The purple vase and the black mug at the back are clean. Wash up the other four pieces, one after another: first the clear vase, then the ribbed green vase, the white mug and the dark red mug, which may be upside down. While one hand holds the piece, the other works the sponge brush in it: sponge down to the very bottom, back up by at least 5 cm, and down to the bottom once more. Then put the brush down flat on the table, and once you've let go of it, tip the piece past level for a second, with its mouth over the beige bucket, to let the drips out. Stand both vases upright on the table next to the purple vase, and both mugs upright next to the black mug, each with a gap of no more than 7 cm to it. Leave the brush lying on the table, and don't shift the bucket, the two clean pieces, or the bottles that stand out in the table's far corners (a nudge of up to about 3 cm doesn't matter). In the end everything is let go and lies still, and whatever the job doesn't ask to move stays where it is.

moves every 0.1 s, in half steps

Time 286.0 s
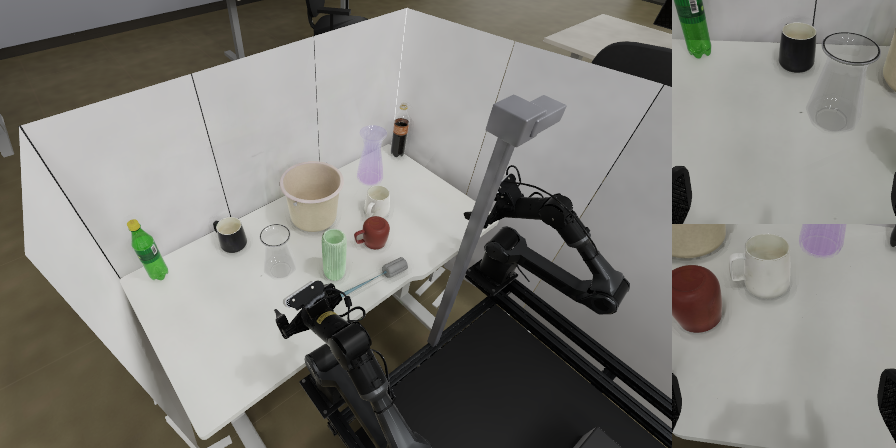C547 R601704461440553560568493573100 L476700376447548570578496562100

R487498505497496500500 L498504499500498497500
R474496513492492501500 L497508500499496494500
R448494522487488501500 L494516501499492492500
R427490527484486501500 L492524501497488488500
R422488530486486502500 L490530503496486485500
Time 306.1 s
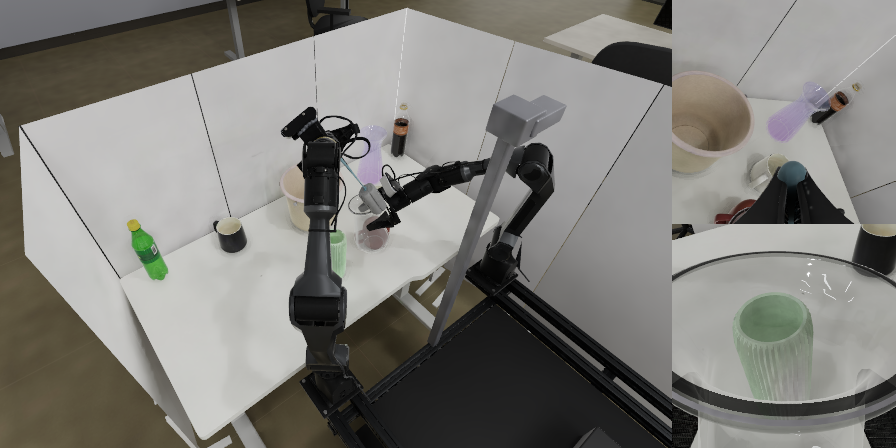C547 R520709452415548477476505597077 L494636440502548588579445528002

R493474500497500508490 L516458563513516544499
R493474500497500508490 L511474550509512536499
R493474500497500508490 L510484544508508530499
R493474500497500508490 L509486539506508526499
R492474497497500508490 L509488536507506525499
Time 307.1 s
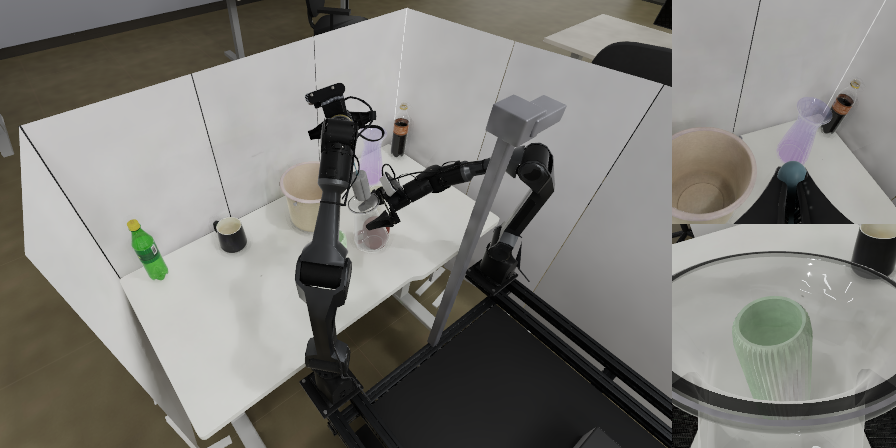C547 R520709452415547477477505597077 L501632457501543590595472512002

R496480499 L500492514505502513499
R496480499 L500494514505502513499
R496480499 L497490510506500509499
R496480499 L495488504505500506499
R497482498 L493486500505498506499
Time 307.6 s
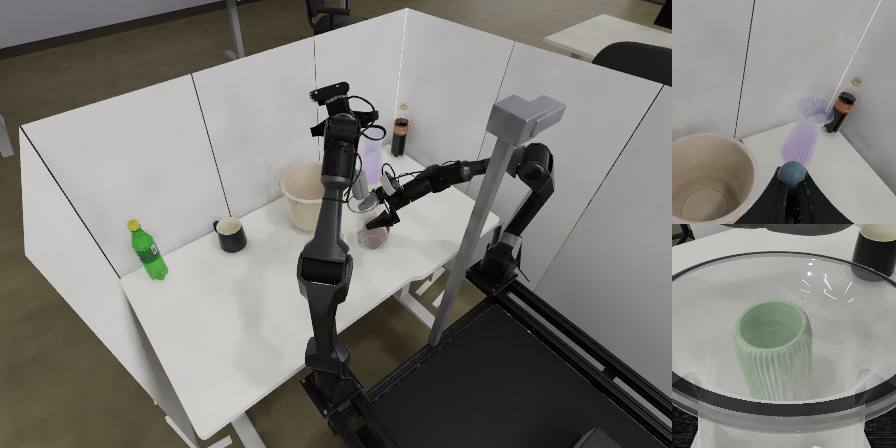C547 R519708452415546477476505597077 L502633459501543590597476510002

R497484498 L493488500505498506499
R498490499 L493490500505498503499
R498492499 L493490500
R501492498 L493490500
R501494498 L493490500
R500494500 L493490500
R500494500 L493490500
R500494500 L493490500
R501494498 L493492500
R500494497 L494492498
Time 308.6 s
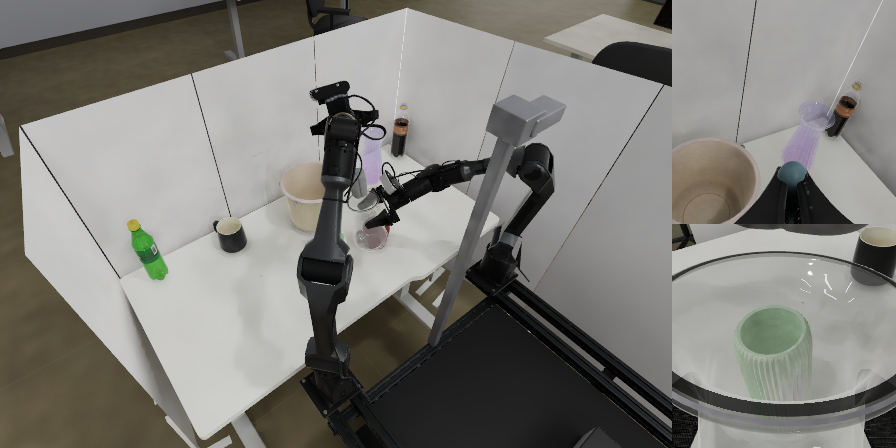C547 R519707452414546476476505597077 L502632460500542591597477511002

R501494498 L496496499
R500494500 L497498498
R500494500 L497496498
R500494500 L497498498
R500494500 L497498498
R501494498 L497498498
R500494497 L497498498
R500494497 L497498498
R500494500 L497498498
R500494500 L497498498
R500494500 L497498498
R500494500 L501510498499500502499
R500494500 L506520499497502500499
R500494500 L512546497
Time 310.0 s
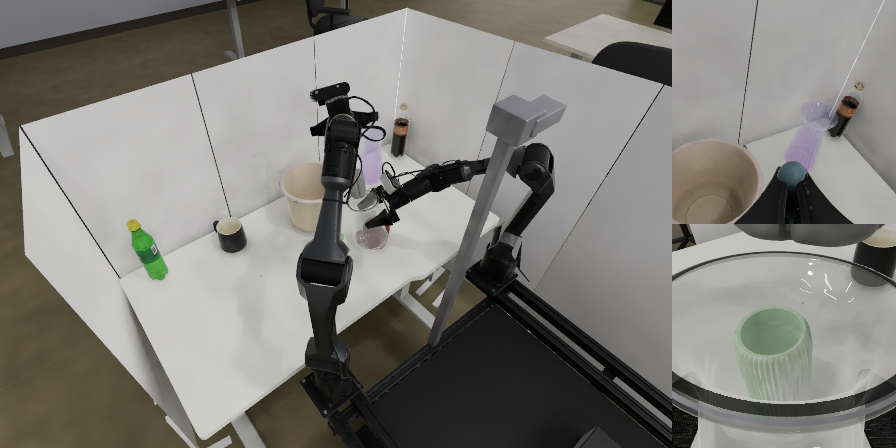C547 R519707452414545476476505597077 L502634460500542591597478510001

R501496498 L518568496
L521580495
L521582495
L519576494
L517578493
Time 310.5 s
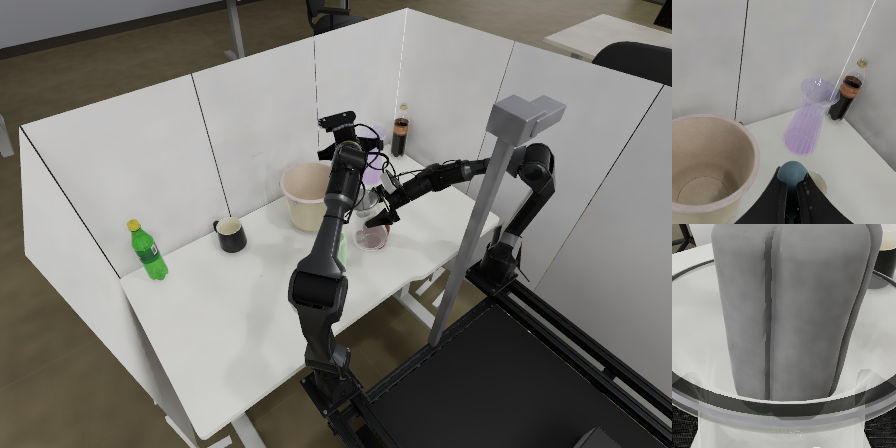C547 R519706452414545477476505597077 L506649459500543590597478510001

L517580493
L517582493
L511554495
L511554495
L513562492
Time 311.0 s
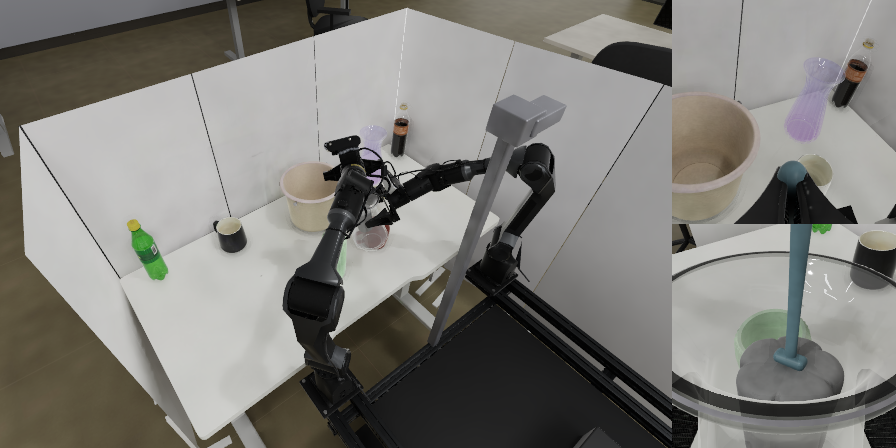C547 R519706452414545477476505597077 L509665458500543590597479510001

L517578493
L512556494
L513554495
L515562493
L515558493
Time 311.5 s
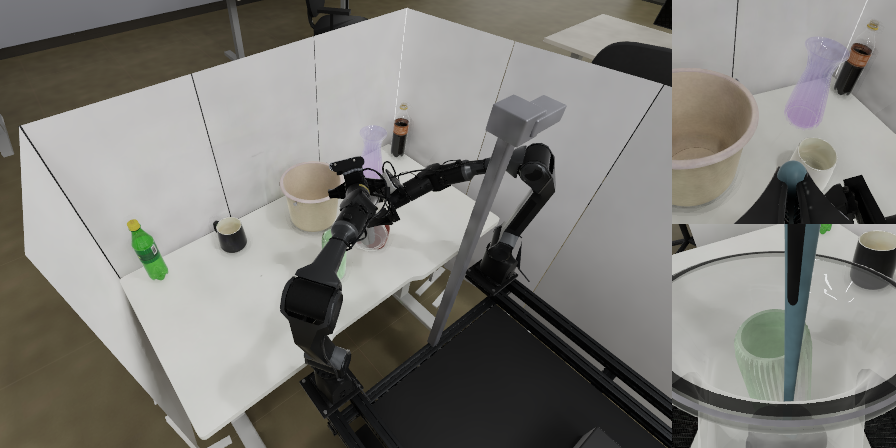C547 R519706452414545477476505597077 L512678457500542591597479510001

L510544493
L507538493
R497496500 L503522495
R497496500 L498508496494498498499
R497494500 L491472499492498497499
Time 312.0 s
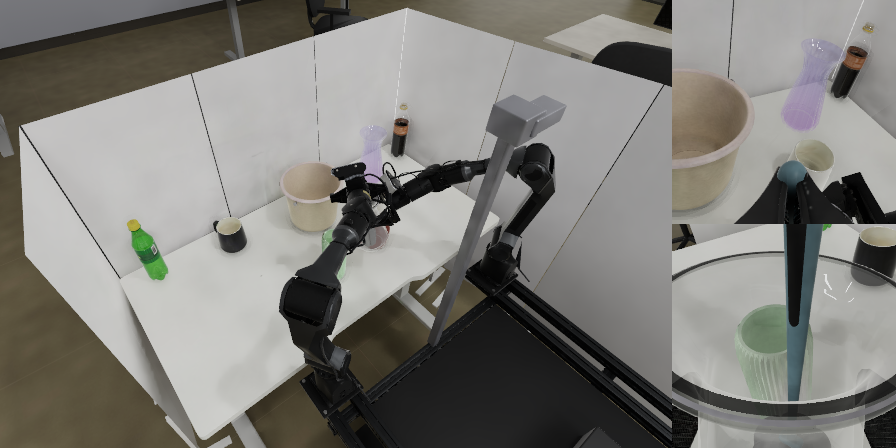C547 R519707452414545477476505597077 L513679457501540592597478508001

R497494500 L483438500492498497499
R497496500 L474408501494496498499
R497496500 L470396501493496500499
R497496500 L476422500494498501499
R497496500 L483450500492500501499
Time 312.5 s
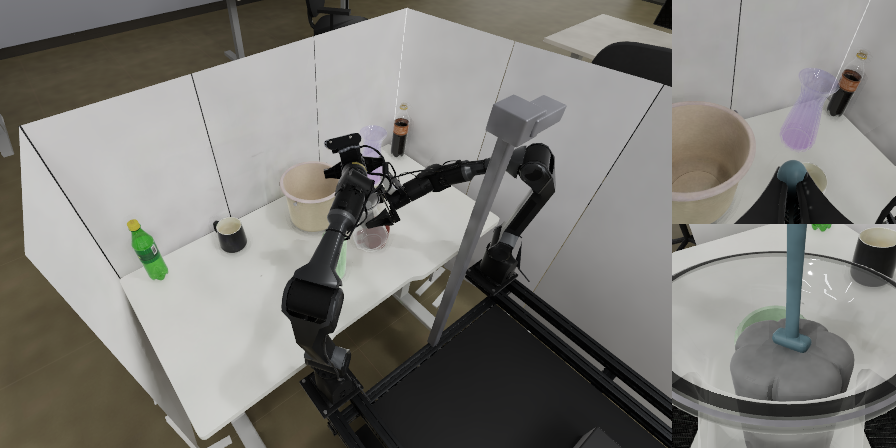C547 R519707452414545477476505597077 L509659458500540592597477509001

L494498501493500500499
R497496500 L502532501493500500499
L508566499493498500499
L512586497
L516584494
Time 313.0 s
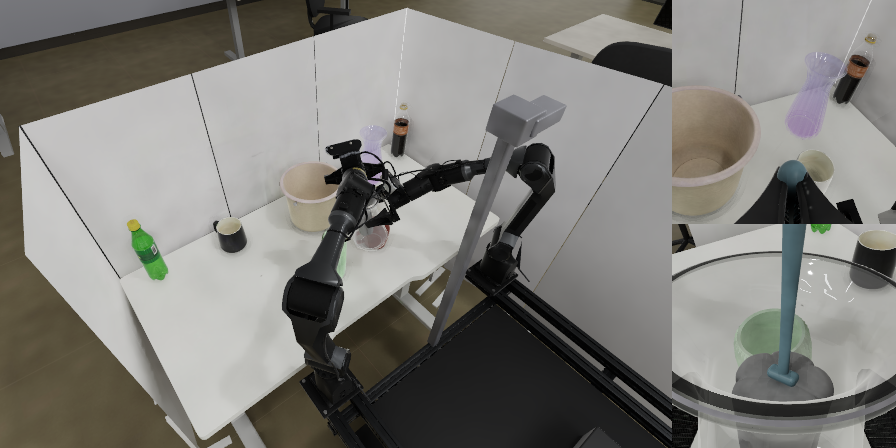C547 R519706452414545477476505597077 L510668458500544590597479511001

L517580493
L517578493
L515564493
L512548494
L509540494
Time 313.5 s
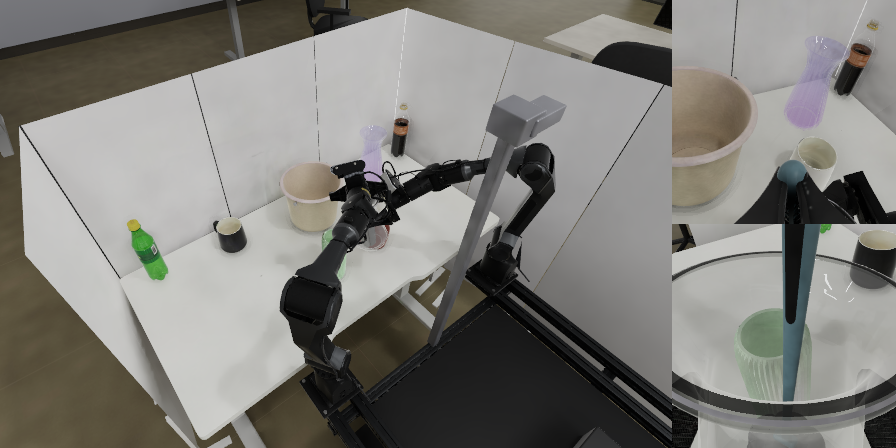C547 R519706452414545477476505597077 L512679457500541591597479510001

L503524495
L498506496
L490470497494500498499
L481436499494498498499
L473404500494496498499
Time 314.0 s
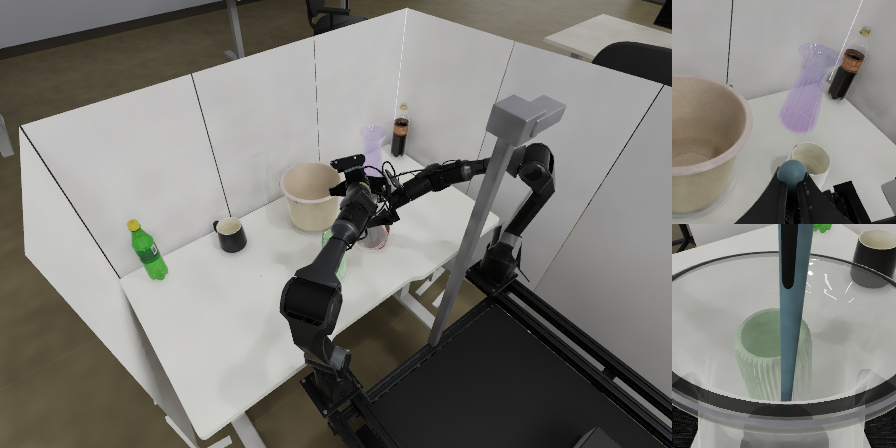C547 R519706452414545477476506597077 L512672457501540591597478509001

L470392501
L470392501494498501499
L472396502493500500499
L473400503493500500499
L476402503493500500499
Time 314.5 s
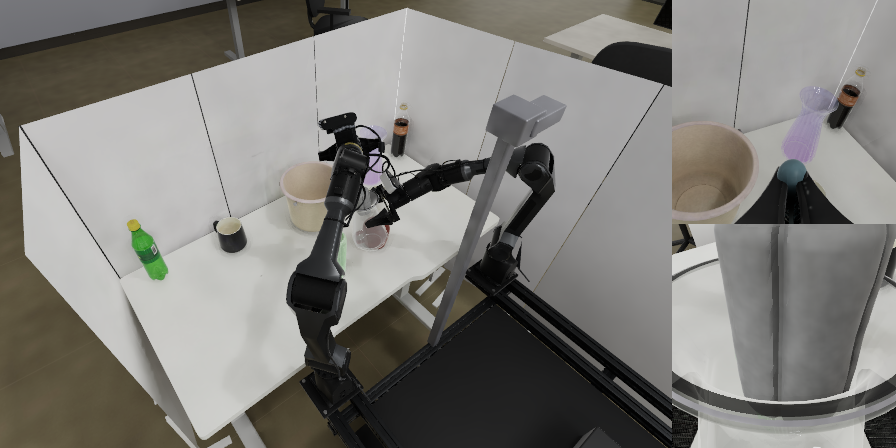C547 R519706452414545477476506597077 L506648459500540592597478510001

L480414503493502500499
L483426503491502499499
L489452502491502499499
L496474499491502499499
L498496499493502500499
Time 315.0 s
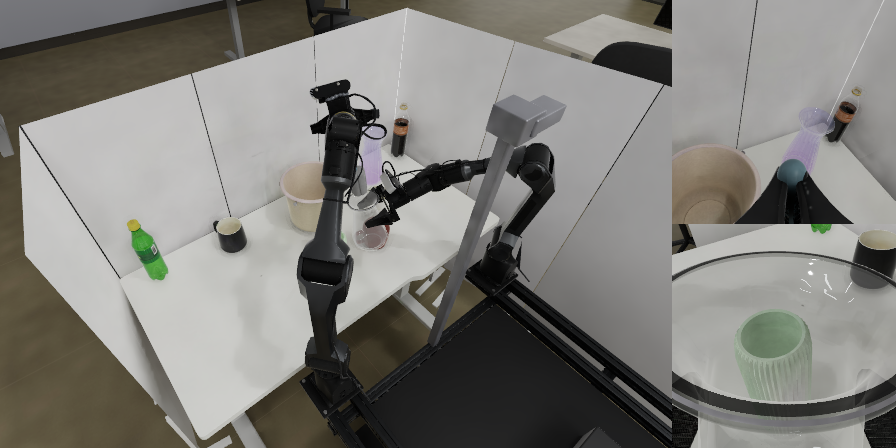C547 R519706452414545477476506597077 L502630459499540592597478510001

L500506500493502500499
L502510501
L503510502
L503510502
L502510501
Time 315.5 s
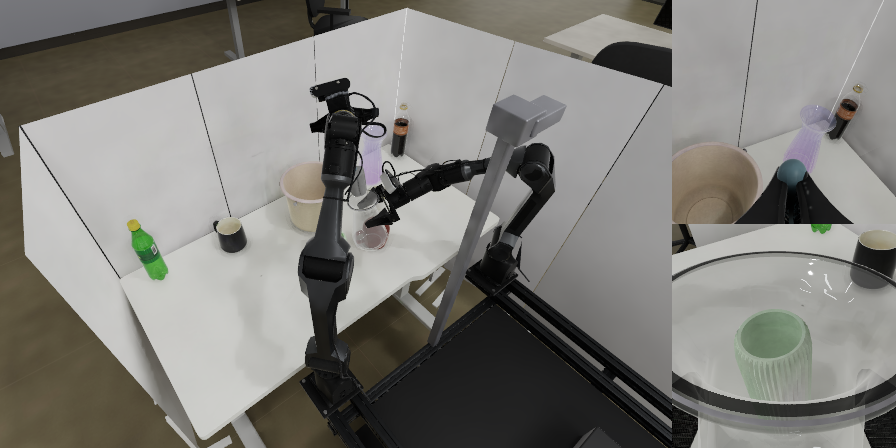C547 R519706452414545477476506597077 L502630460499541591597478510001

L503508500
L503508500
L503508500
L503508500
L503508500
L503508500
L502508501
L502504501
hold
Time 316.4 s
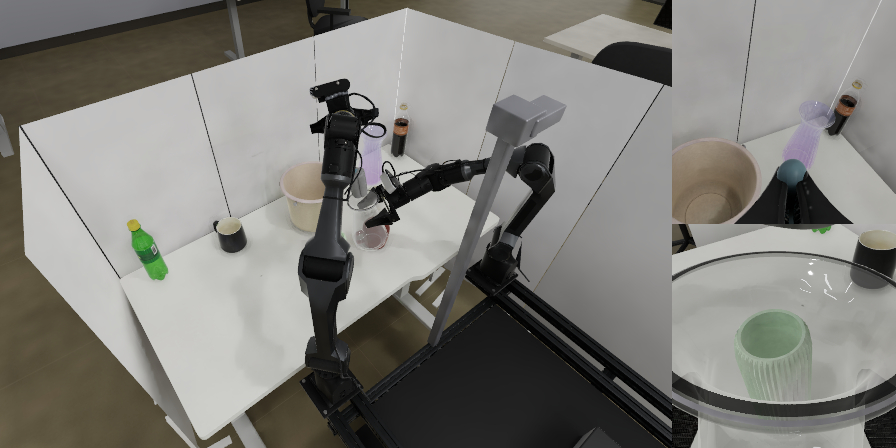C547 R519706452414545477476506597077 L502631459500543590597478510001

hold
hold
hold
R496494519503506502490 L494506488498498496499
R489486539507512505490 L486508475496496492499
R487478560510520507490 L475520453493494485499
